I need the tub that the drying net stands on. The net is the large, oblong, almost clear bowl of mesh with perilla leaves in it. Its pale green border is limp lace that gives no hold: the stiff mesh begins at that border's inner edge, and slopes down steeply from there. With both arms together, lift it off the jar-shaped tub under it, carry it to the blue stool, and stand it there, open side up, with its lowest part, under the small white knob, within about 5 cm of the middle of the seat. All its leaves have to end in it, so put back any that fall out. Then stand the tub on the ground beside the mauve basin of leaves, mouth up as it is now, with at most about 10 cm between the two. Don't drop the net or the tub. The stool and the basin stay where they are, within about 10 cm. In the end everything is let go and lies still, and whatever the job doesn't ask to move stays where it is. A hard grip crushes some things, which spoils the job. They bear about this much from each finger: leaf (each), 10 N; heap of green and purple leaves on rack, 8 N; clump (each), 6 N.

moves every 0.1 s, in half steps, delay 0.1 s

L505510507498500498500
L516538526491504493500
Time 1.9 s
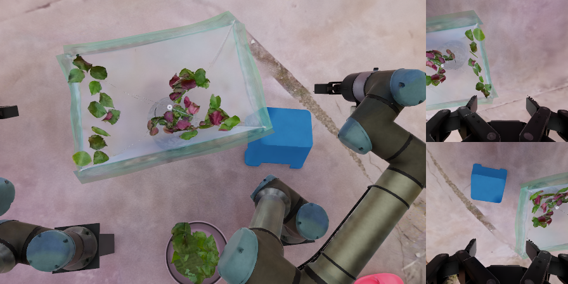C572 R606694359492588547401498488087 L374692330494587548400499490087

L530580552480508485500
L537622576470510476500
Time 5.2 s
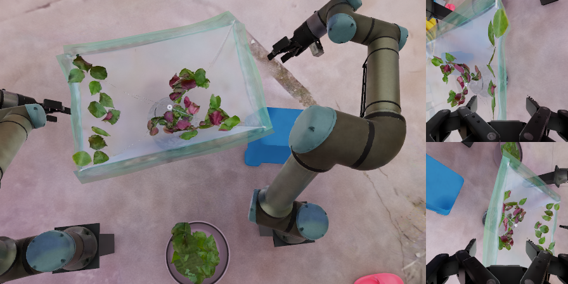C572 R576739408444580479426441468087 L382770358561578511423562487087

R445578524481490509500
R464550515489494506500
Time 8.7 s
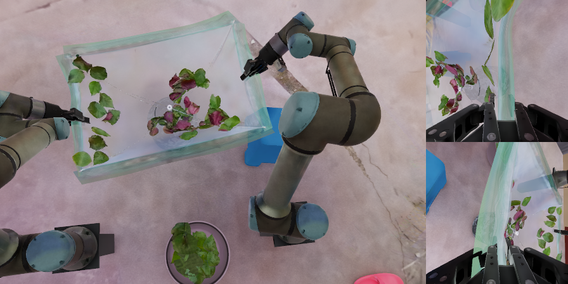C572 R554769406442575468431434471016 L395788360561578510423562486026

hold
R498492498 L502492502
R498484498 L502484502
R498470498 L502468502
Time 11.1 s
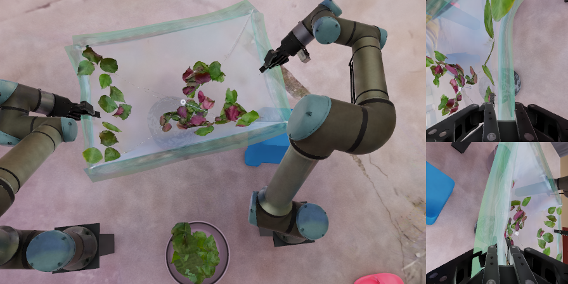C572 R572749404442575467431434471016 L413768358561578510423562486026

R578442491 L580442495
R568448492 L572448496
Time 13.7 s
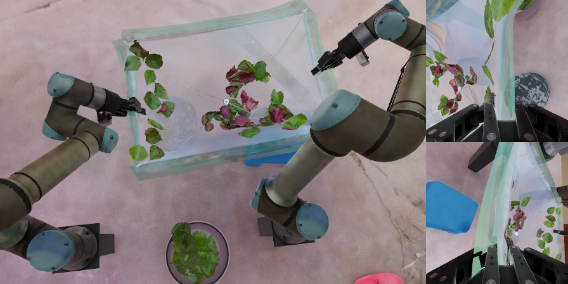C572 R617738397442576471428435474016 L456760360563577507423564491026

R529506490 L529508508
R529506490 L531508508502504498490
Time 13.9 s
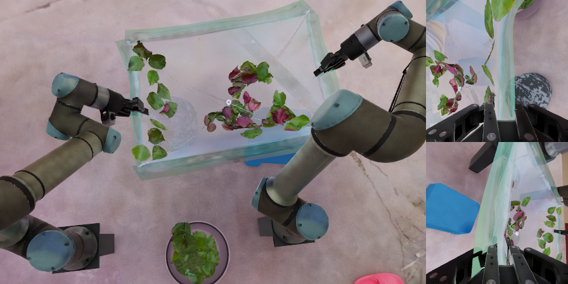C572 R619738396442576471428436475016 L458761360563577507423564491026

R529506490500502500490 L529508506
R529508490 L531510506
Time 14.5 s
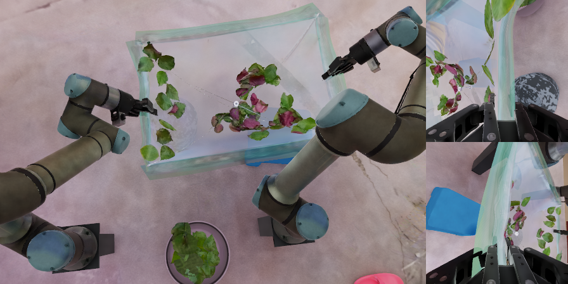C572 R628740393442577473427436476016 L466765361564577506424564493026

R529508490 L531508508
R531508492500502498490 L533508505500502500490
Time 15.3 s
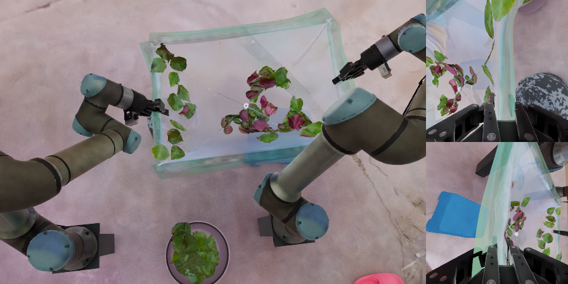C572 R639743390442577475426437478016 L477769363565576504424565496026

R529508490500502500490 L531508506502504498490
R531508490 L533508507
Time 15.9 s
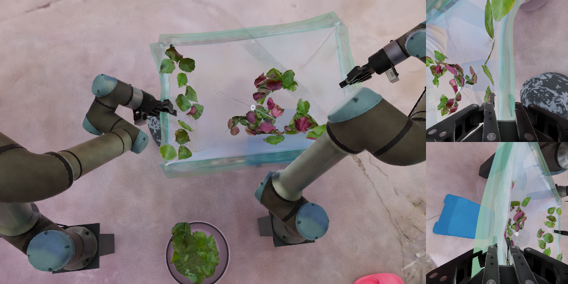C572 R647745388442578476424438480016 L484772365566575503425566497026

R529506492 L531508508
R527506492500504500490 L531508506
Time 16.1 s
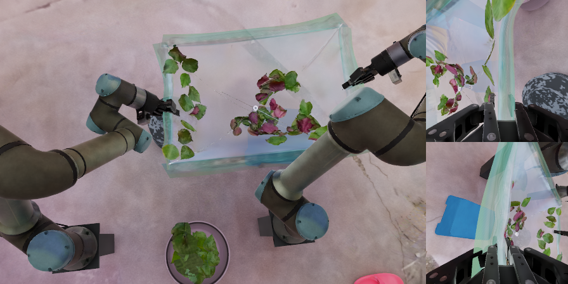C572 R650745387442578477424438480016 L487773365566575502425566498026

R529508492 L531508506502502500490
R529508490 L533508507502504500490
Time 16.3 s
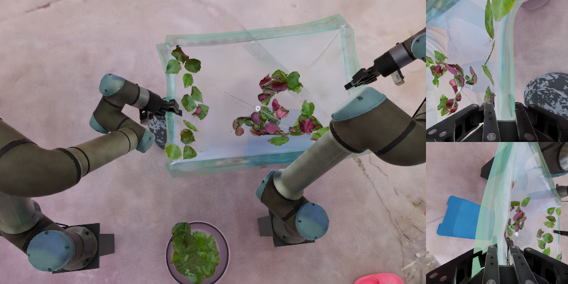C572 R653746387442578477424438481016 L490774366566575502425566498026

R529508490500502500490 L531510508
R529506490 L531510506
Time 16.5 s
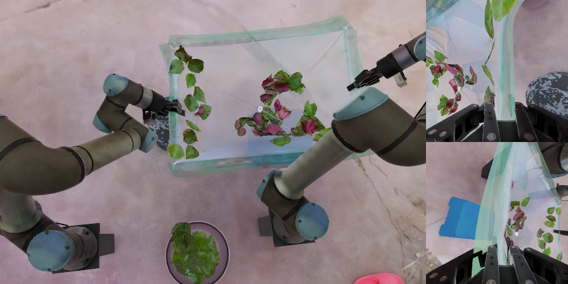C572 R656747386442578478424438481016 L492775366566575501425566499026

R527508492 L531510506502502498490
R529508492502502500490 L533508507
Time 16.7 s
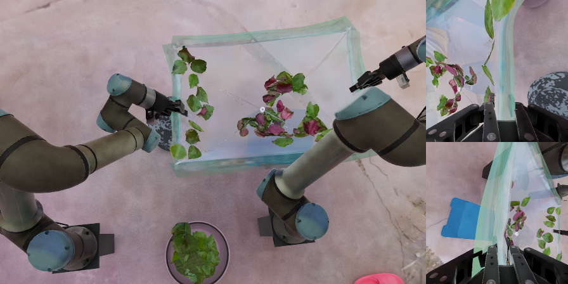C572 R658747385442579478423438482016 L495777367566575501425566500026

R529508492 L531508508502502498490
R529508492 L533506505
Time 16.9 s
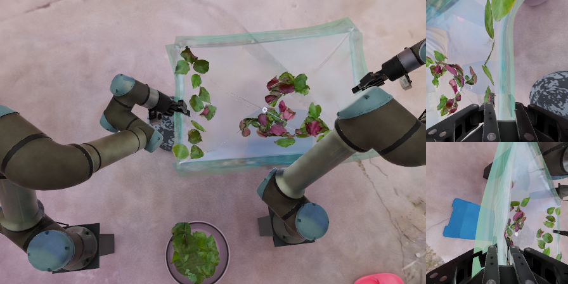C572 R661748384442579479423439482016 L498778367567575501425567501026

R527508490500502500490 L531508508500504498490
R529506490 L533508507
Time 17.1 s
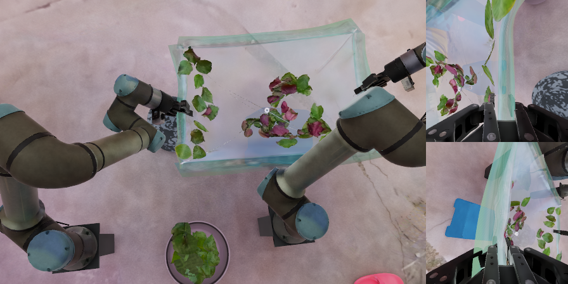C572 R664749384442579480423439482016 L500779368567574500426567501026

R527506490500502498490 L531508506
R529508492 L533508503502502498490
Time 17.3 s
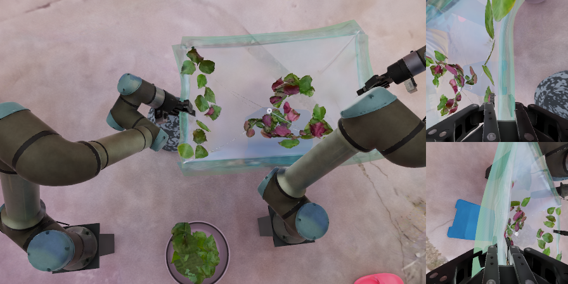C572 R666749383442579480423439483016 L503780368567574499426567502026

R529508492500502500490 L531508508
R529508492500504500490 L533508507502504498490
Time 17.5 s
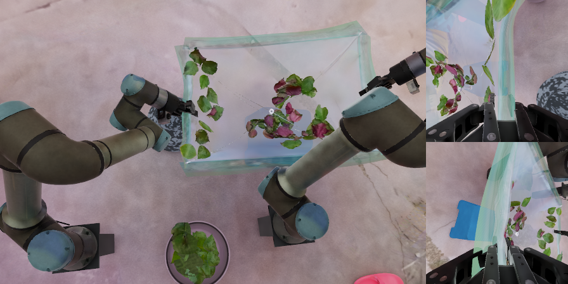C572 R669750382443580480422440483016 L506781369567574499426567502026

R527508490 L531508508
R527508490 L531510506
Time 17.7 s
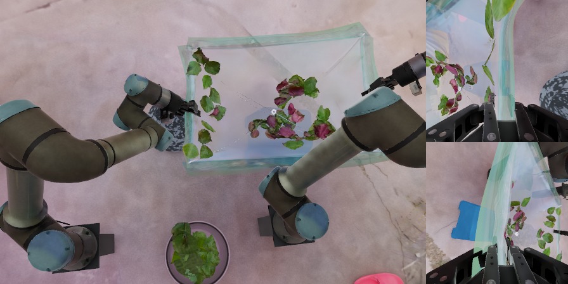C572 R672750381442580481422440484016 L508782369568574499426568503026

R529508490 L533510505502502500490
R529508492500502500490 L533508507502504500490
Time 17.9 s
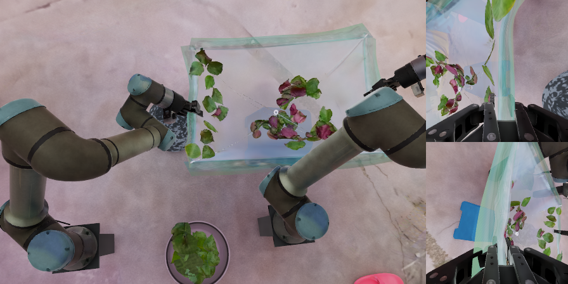C572 R674751381443580482421440485016 L511783370568573498427568503026

R529508490 L531508508
R527508490500504500490 L531510508
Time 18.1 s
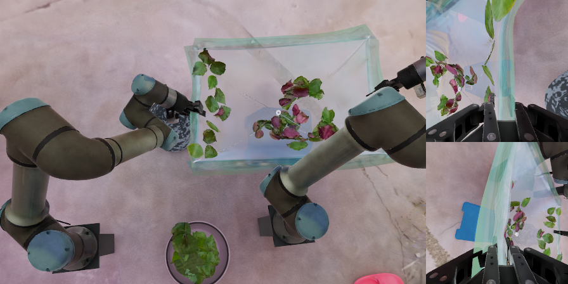C572 R677752380443580482421440485016 L514784370568574498427568505026

R527506488 L531510506500504498490
R527506488500504500490 L532512510
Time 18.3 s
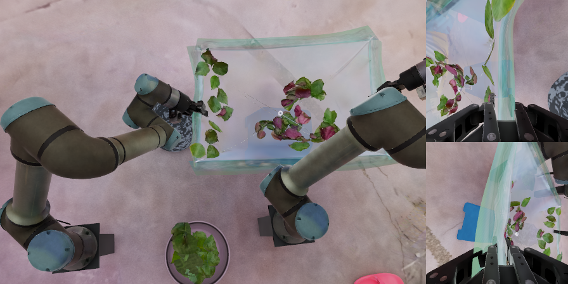C572 R679752379443580482421440486016 L516785371568574498427568505026

R525506488 L529510508502504498490
R523506489500504498490 L528510510502504498490
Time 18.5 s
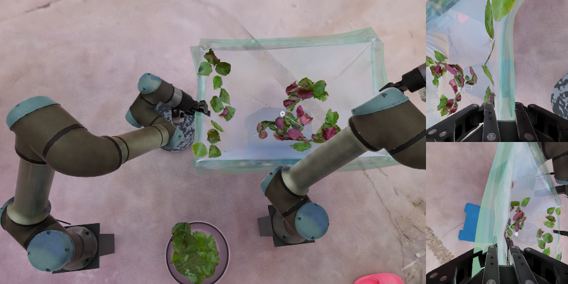C572 R681753378442580483421440486016 L518786372568573497427568506026

R518504487502504498490 L524510513
R513504490 L517506508
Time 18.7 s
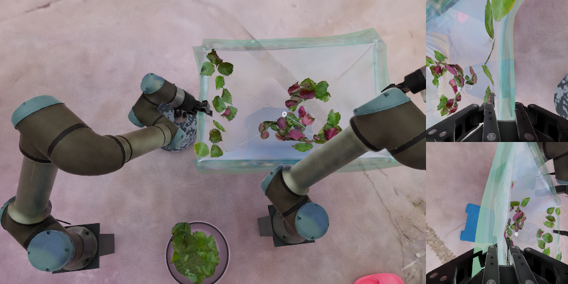C572 R684754377443580484420441487016 L521788373568573496427568507026

R511502494 L517504504
R514504498 L518504499
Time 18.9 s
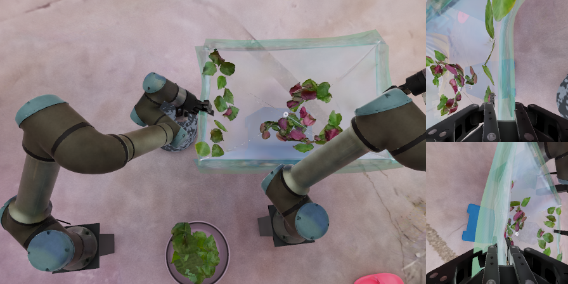C572 R685754376443581485420441488016 L522789373569573496428569507026

R518508497 L522506501
R516510498 L520506499
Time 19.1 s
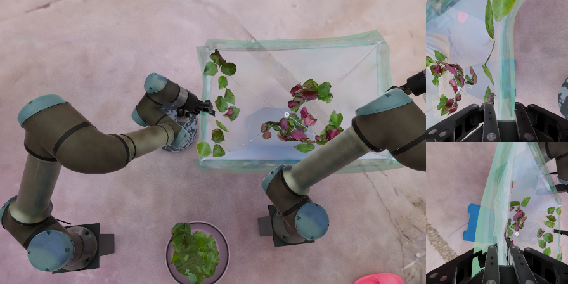C572 R687755376443581485420441488016 L524789373569573496428569507026

R514510498 L518506499
R512510498 L516506500
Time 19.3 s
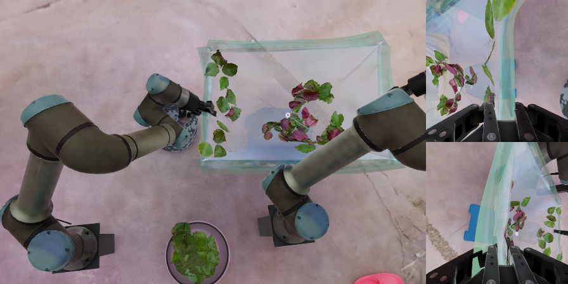C572 R688755376443581485420441488016 L525790373569573496428569507026

R510510499 L514506500
R506506499 L510504501
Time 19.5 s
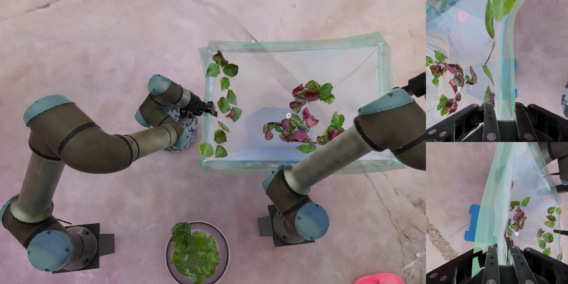C572 R689756376443581485420441488016 L526791373569573496428569507026

R506506499 L510504501
R506508499 L508504501
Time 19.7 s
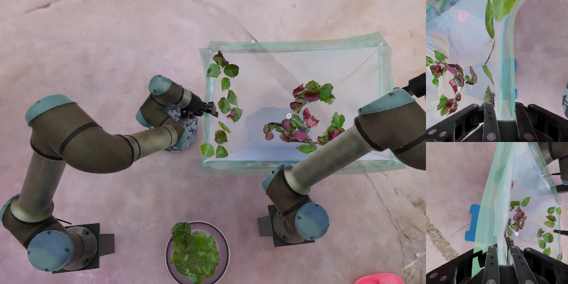C572 R690757376443581485420441488016 L527792373569573496428569507026

R506510499 L508506501
R504508499 L508506501
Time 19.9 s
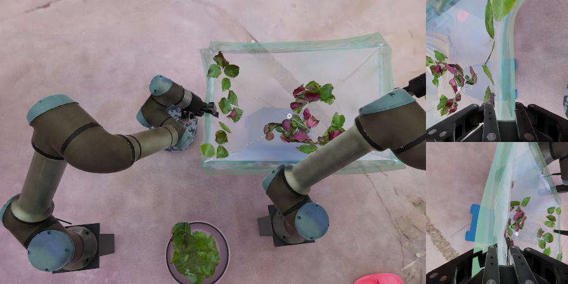C572 R691758376443581485420441488016 L527792373569573496428569507026

R504508499 L508504501
R504508497 L508504501
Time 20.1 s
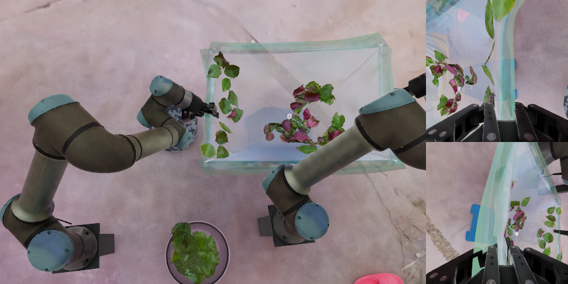C572 R691758376443581485420441488016 L528793373569573496428569507026

R502506498 L506502501
R502506498 L506502501
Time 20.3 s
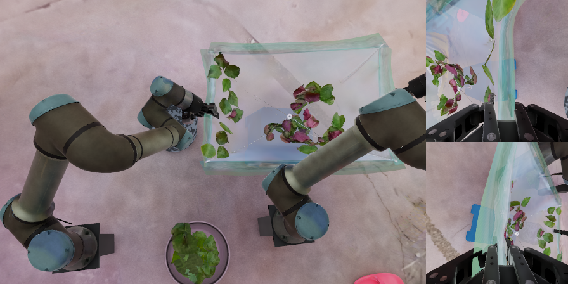C572 R691759376443581485420441488016 L528794373569573496428569507026

R500506500 L504502501
R500508500 L504504501
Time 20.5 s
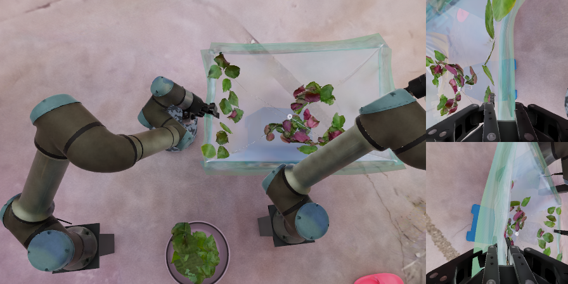C572 R691759376443581485420441488016 L528794373569573496428569507026

R500508498 L504504501
R500508498 L504502501
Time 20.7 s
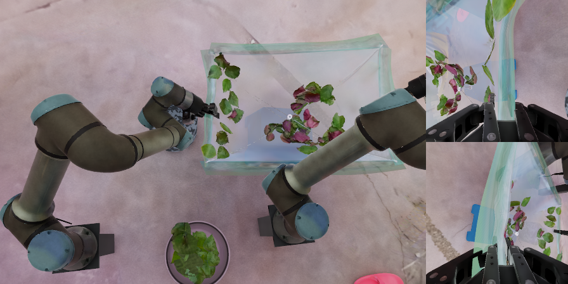C572 R692760376443581485420441488016 L528795373569573496428569507026

R500506498 L502502502
R500506498 L502502502
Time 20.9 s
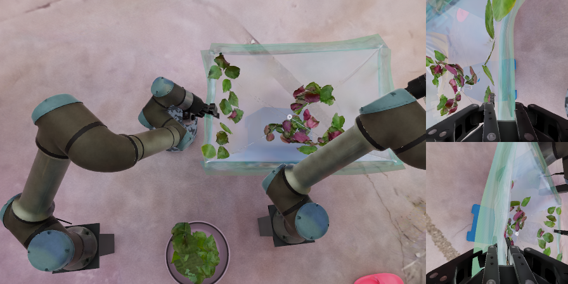C572 R692760376443581485420442488016 L529795373569573496428569507026

R500508498 L502504502
R500508498 L502504502
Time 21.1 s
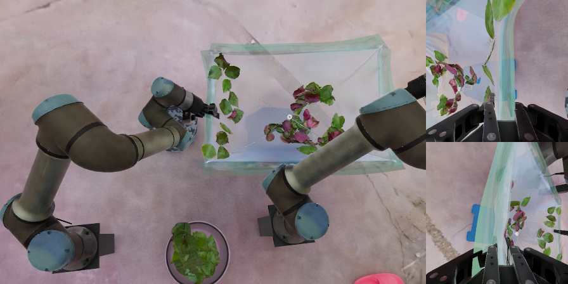C572 R692761376443581485420441488016 L529795373569573496428569507026

R500508498 L504504501
R500506498
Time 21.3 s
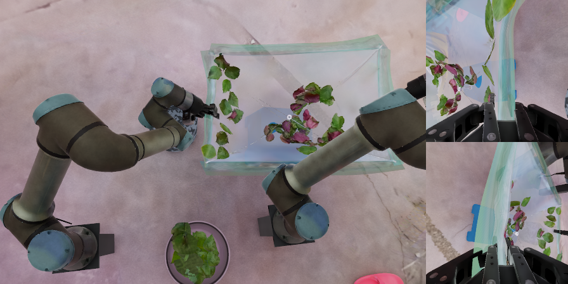C572 R692761376443581485420441488016 L529796373569573496428569507026

R500504498
hold
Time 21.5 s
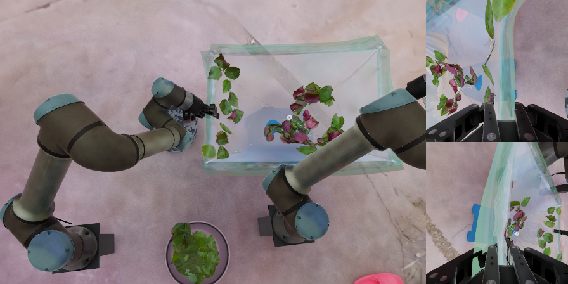C572 R692761376443581485420441488016 L529796373569573496428569507026

hold
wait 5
R498502498498500500540 L502498500500502498540
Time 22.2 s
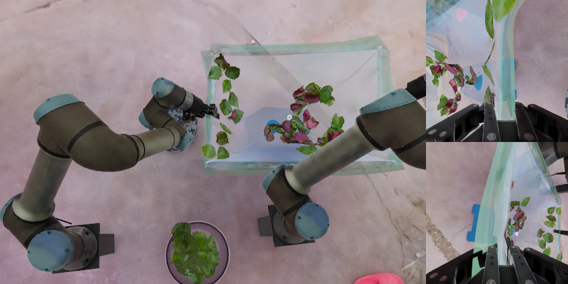C572 R692762376443581485420441488016 L529796373569573496428569507026

R498502498498500500540 L500498500500502498540
R498502498498500500540 L500498500500502498540
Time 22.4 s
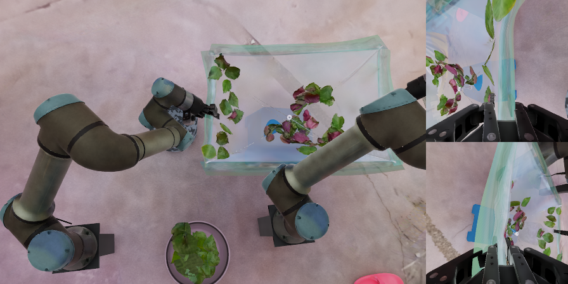C572 R692762376443581485420441488021 L529796373569572496428569507031

R500500500500500500540 L498498502500500500539
R502498502500500500536 L498498502500500500526
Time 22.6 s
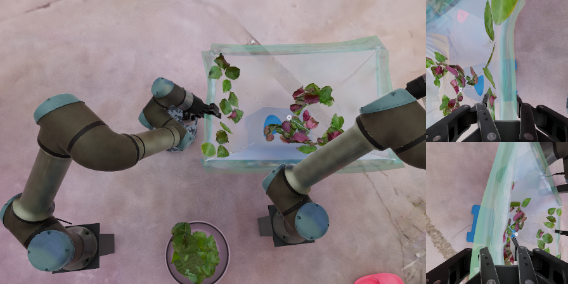C572 R692762376443581485420441488044 L529796373569572495428569508054

R504496501500500500524 L496496501500500500514
R510486503500500500512 L488486502
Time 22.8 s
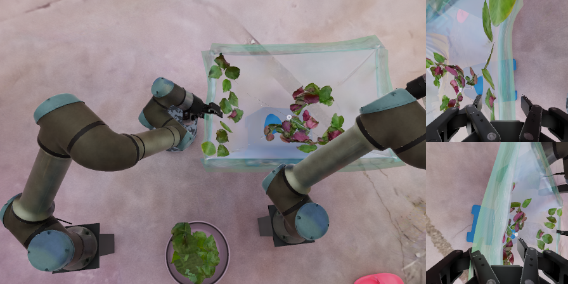C572 R692762376443581484420441488067 L529796373569572495428569508073

R517478504 L480476501
R529460506 L466462501
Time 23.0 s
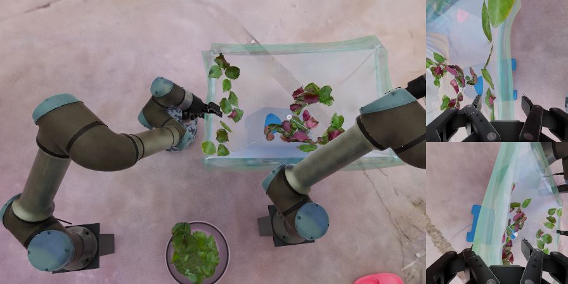C572 R692760376443581484420441488074 L528795373569572495428569508074

R538450509 L458454502
R544440512 L448444503
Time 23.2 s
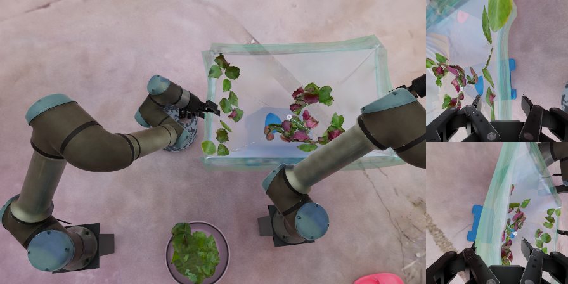C572 R694758377443581484420441488074 L526793373569572495428569508074

R546438512 L446440502
R542442510 L450444501
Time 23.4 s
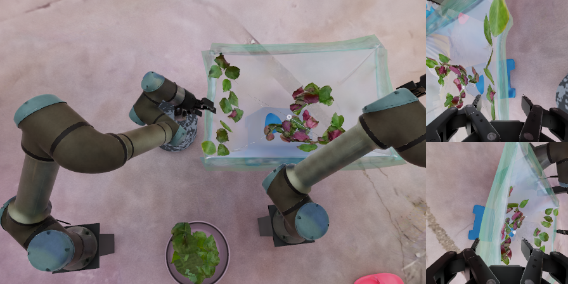C572 R699751378443581484420441488074 L520787374569572495428569508074

R540448509 L456450500
R525466505 L470466500
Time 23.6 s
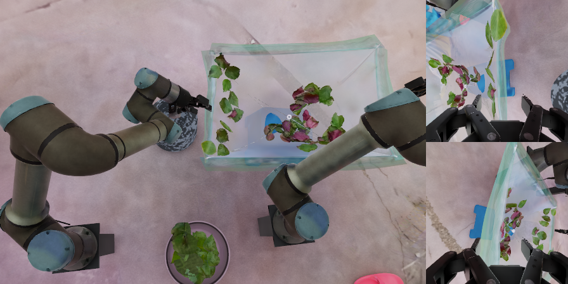C572 R703745379443581485420441488074 L515782374569572495428569508074

R519478503 L480478499
R506492501 L492492499
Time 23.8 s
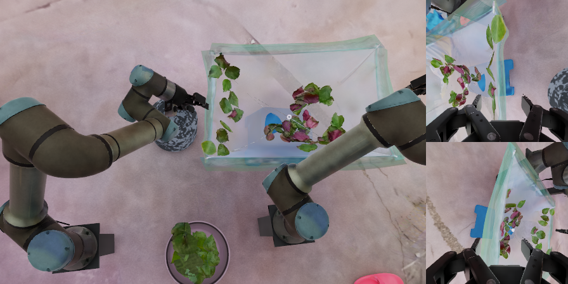C572 R705742380443581485420441488074 L512779374569572495428569508074

R504496499 L496494499
hold
